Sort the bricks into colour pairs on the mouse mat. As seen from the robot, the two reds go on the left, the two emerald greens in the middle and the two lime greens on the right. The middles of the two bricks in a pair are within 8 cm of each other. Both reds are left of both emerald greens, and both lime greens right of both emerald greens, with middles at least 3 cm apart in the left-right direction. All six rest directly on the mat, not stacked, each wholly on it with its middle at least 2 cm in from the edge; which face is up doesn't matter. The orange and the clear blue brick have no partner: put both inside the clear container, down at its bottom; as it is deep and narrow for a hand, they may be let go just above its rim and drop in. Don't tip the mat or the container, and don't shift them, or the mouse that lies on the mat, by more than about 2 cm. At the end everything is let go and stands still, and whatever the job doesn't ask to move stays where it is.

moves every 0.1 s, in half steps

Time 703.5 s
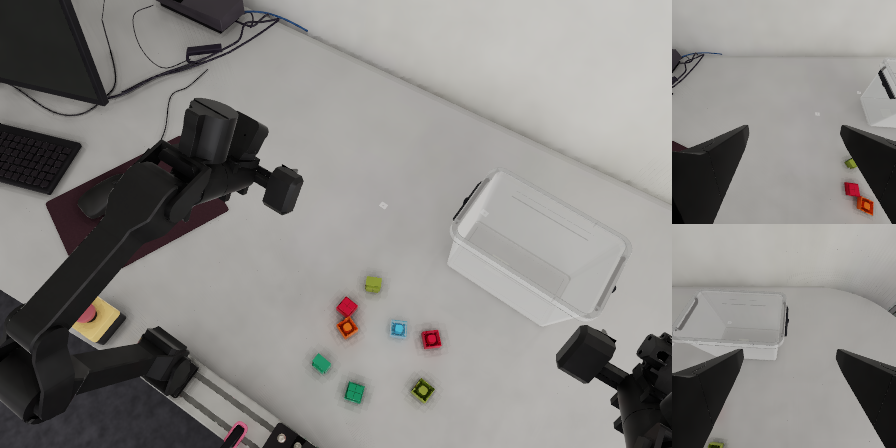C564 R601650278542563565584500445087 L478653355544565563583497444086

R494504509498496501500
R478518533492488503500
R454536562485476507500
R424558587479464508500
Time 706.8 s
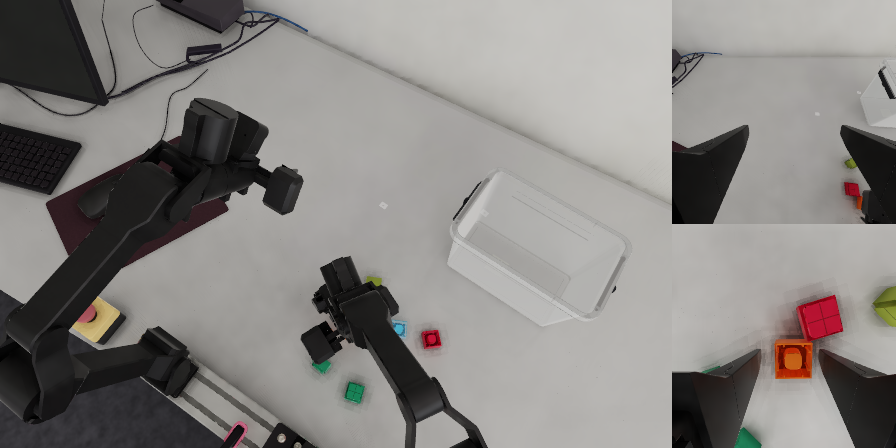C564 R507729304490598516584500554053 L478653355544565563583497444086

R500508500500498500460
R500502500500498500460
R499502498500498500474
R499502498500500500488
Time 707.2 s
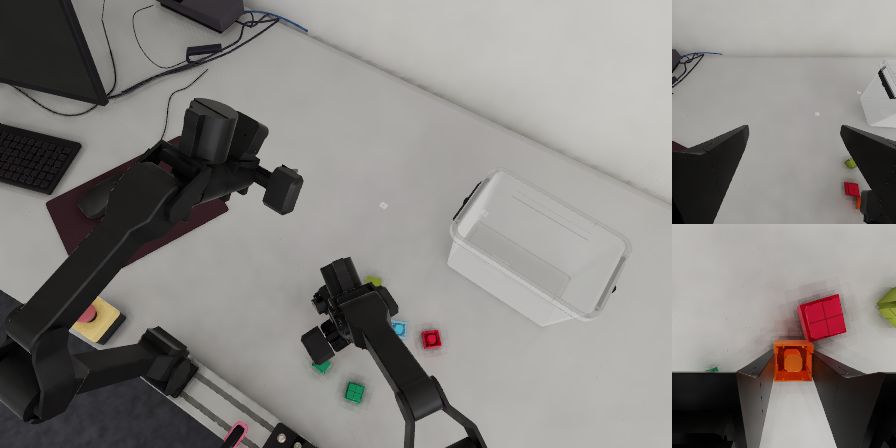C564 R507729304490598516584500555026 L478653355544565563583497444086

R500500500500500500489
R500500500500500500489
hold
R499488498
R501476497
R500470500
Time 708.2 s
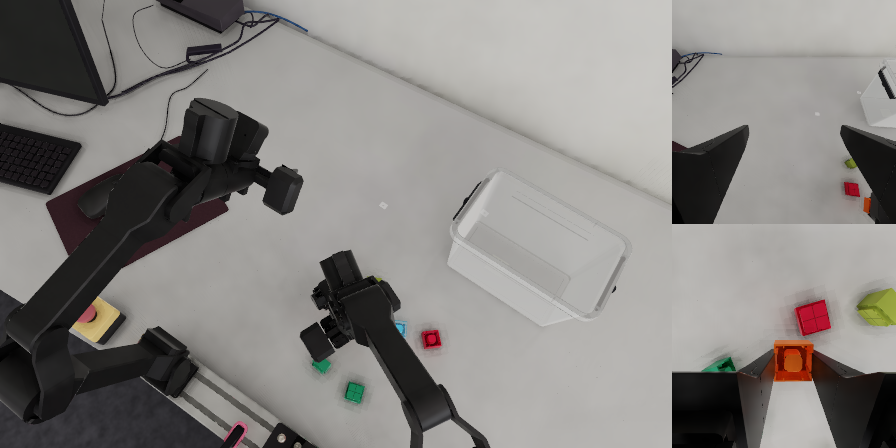C564 R507720304490598516584500555026 L478653355544565563583497444086

R499482498
R500494500
hold
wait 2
R514482515505506504490
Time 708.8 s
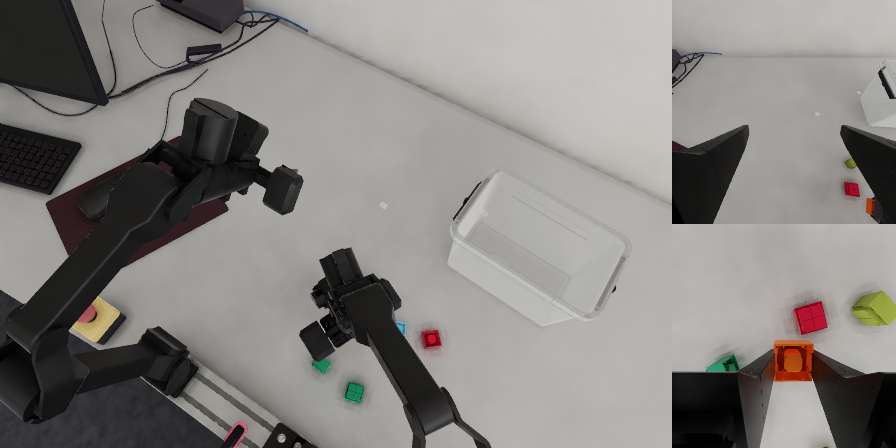C564 R507718305490598516584500555026 L478653355544565563583497444086

R557432550522520512490
R612372581543538523490
R658326588558548525490
R677312565561548523490
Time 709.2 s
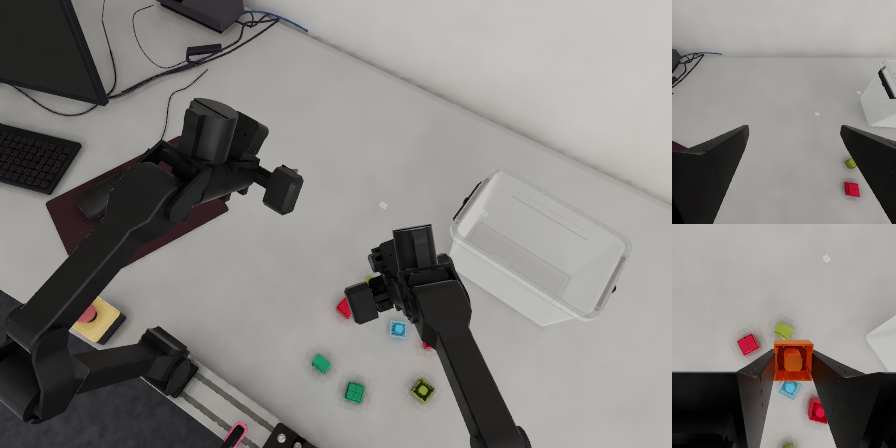C564 R531692319485586548595499531026 L478653355544565563583497444086

R660330535554542516490
R607388509537528507490
R542454500515510502490
R506492499
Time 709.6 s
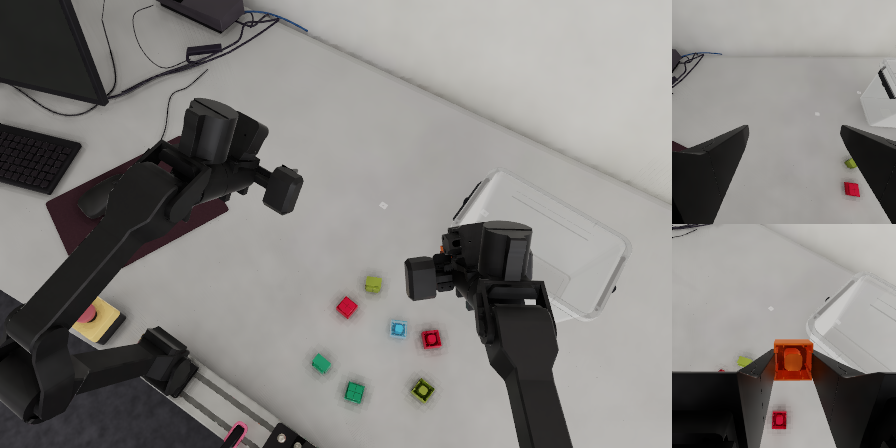C564 R550673322490573568599499515026 L478653355544565563583497444086

hold
hold
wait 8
R523502514500508500490
R580504549503526501490
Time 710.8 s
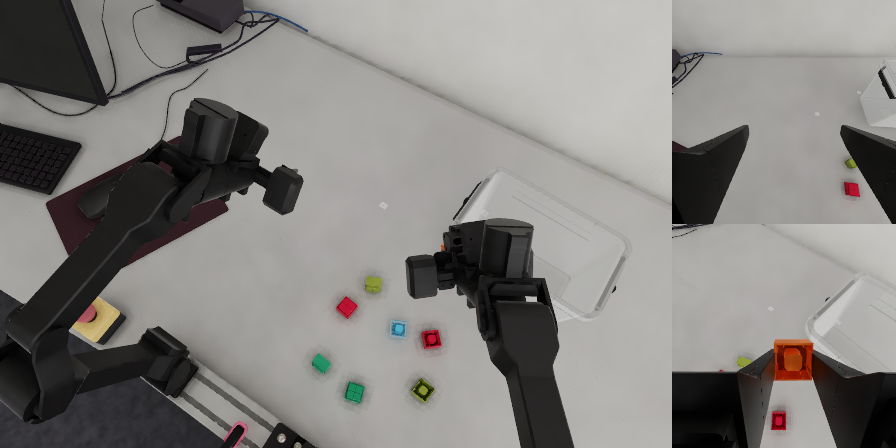C564 R552673325492573568599500512026 L478653355544565563583497444086

R649510582506548501490
R696518588506558501490
R693522569506554501490
R636520538504538500490
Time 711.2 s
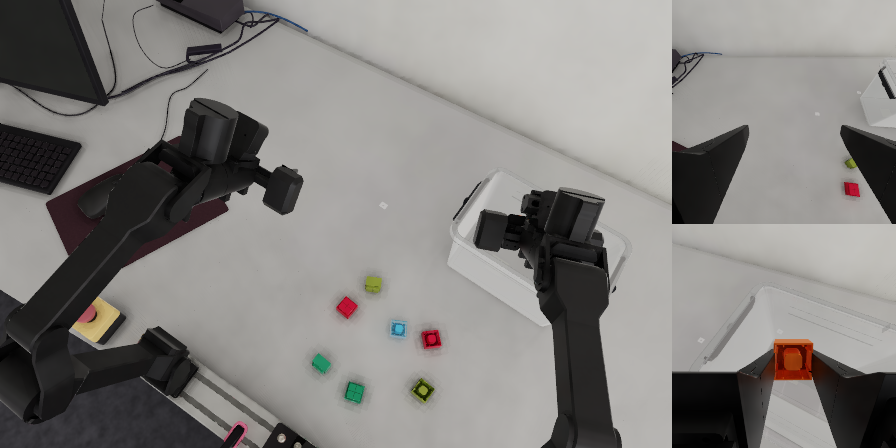C564 R588678339517571568597500476026 L478653355544565563583497444086

R558510514502516499490
R509502504
hold
hold
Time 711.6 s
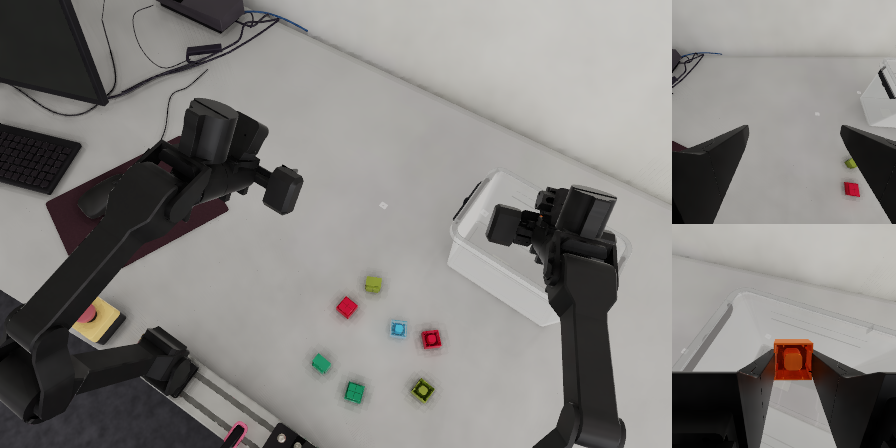C564 R592678340520570568596500472026 L478653355544565563583497444086

hold
hold
R500500500500500500529
R500498500500500500529
R498498501500500500521
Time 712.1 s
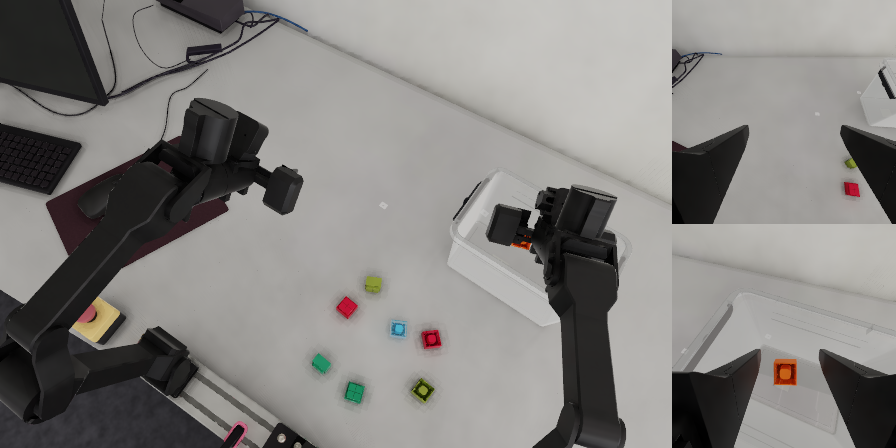C564 R592678340520570568596500472055 L478653355544565563583497444086

hold
R500490500
R500482500
R500486500
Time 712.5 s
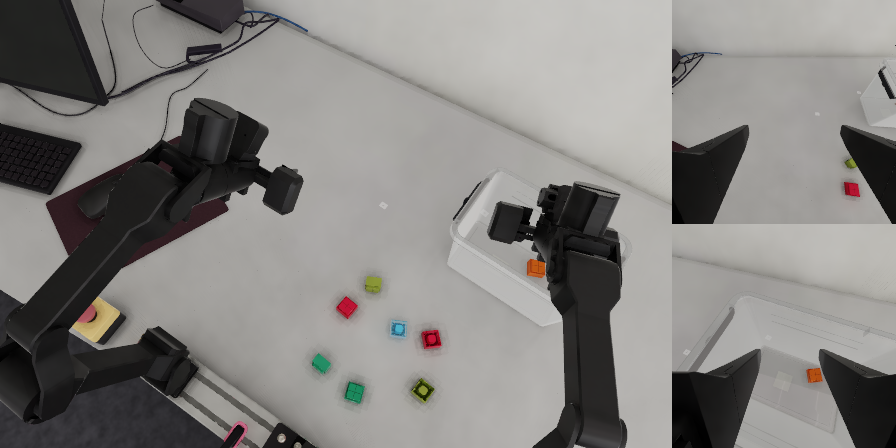C564 R592676340520570568596500472054 L478653355544565563583497444086

hold
hold
hold
R460496480497498502500
R375486434485490507500
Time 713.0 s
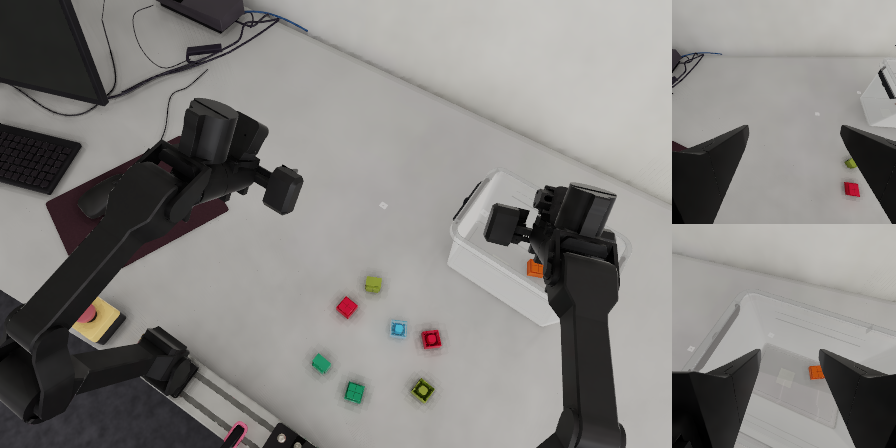C564 R586675337518572567597500474054 L478653355544565563583497444086

R317480387478486506500
R350486391482488504500
R435496444491496501500
R492500486
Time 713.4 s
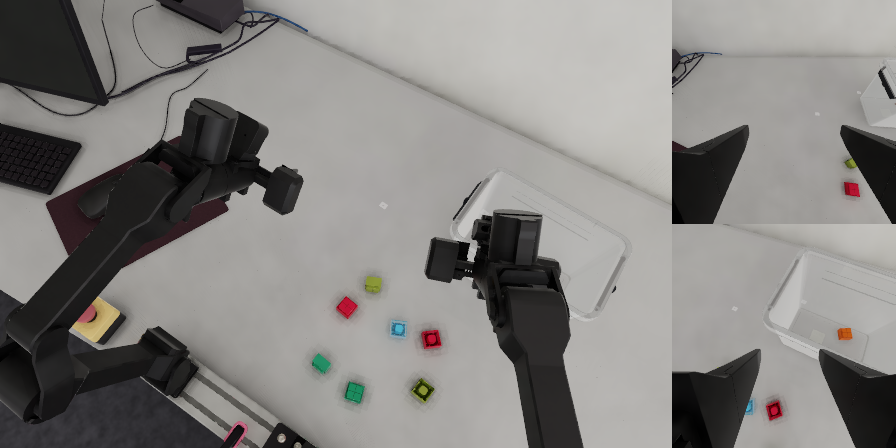C564 R562672321512579560598500480054 L478653355544565563583497444086

hold
hold
hold
R481532500489496505500
R433612487462492512500
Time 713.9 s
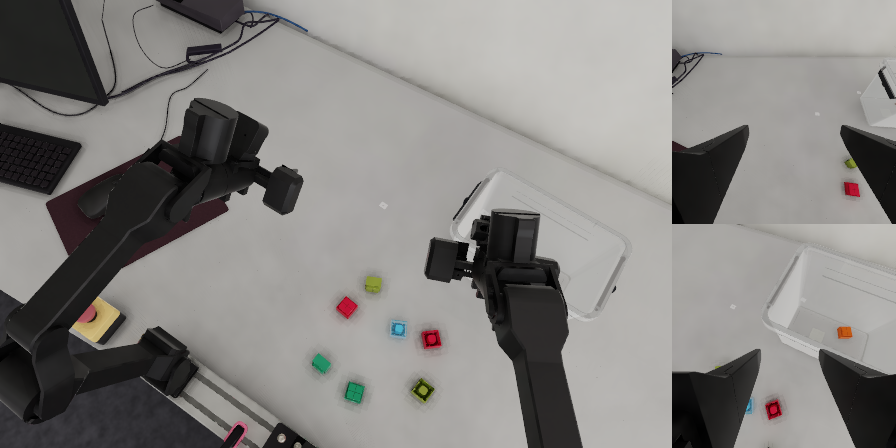C564 R560677321511582556598500481054 L478653355544565563583497444086

R384692457433488518500
R358726419414488518500
R377698397417492511500
R422624419443494503500
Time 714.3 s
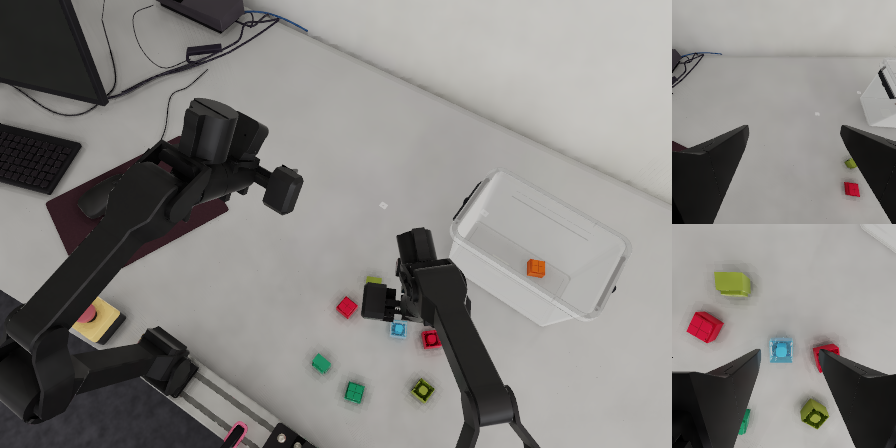C564 R535716305499600507599502487054 L478653355544565563583497444086

R470550462477498500500
R495508496
hold
hold
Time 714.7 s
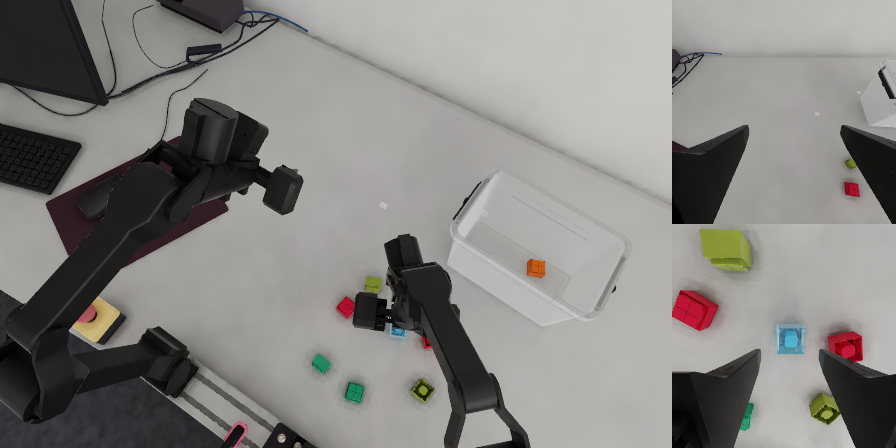C564 R533719303499600502599501487054 L478653355544565563583497444086

hold
hold
R499510503
R498522504
R499530506
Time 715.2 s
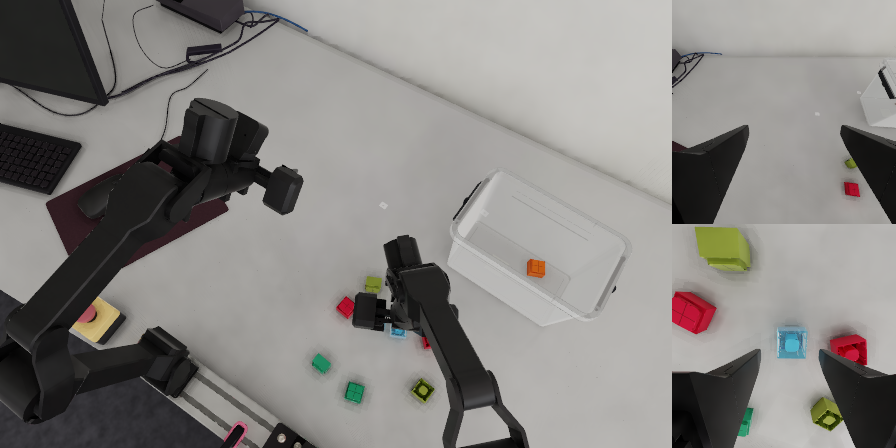C564 R533722303499600502599501487054 L478653355544565563583497444086

R499524506500502500500
R499522503
R501526502
R500528500
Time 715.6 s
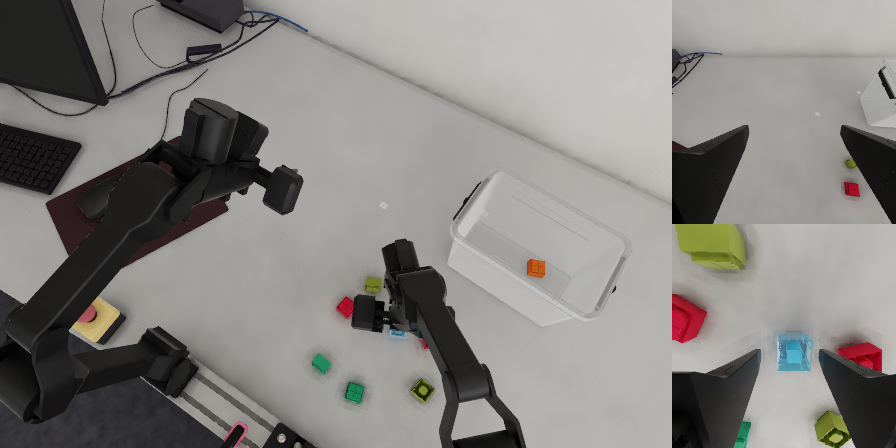C564 R533727304499600502599501487054 L478653355544565563583497444086

R501526502
R500516500
R500506500500500500460
R500500500500500500460
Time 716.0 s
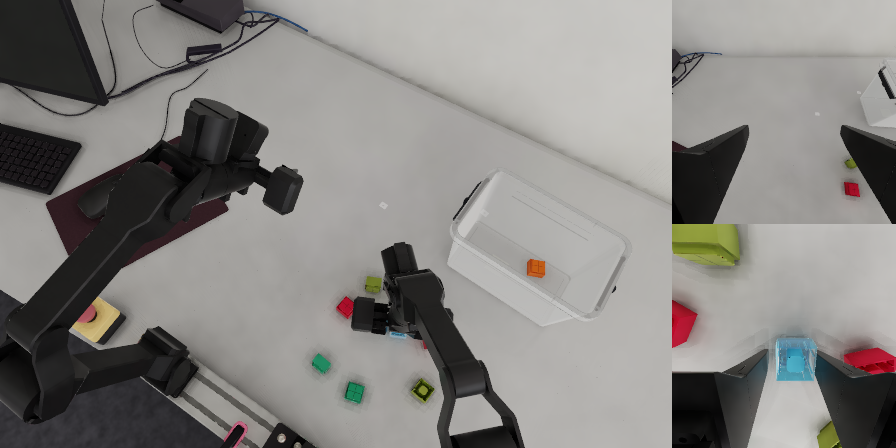C564 R533730304499600502599501487033 L478653355544565563583497444086

R501500502500502500475
R501500502500500500487
R500500500500500500487
R500500500500500500487
R500488500
R501478497
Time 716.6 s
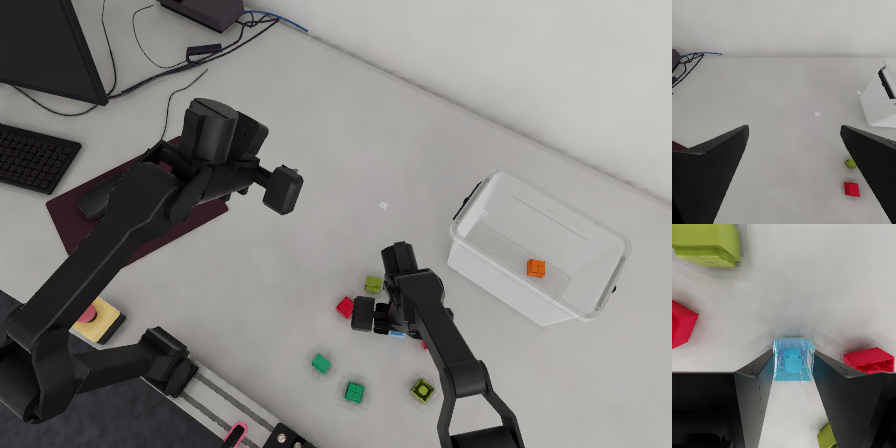C564 R533728304499600501599501487027 L478653355544565563583497444086

R501470497
R500468500
R501468502
R500470500
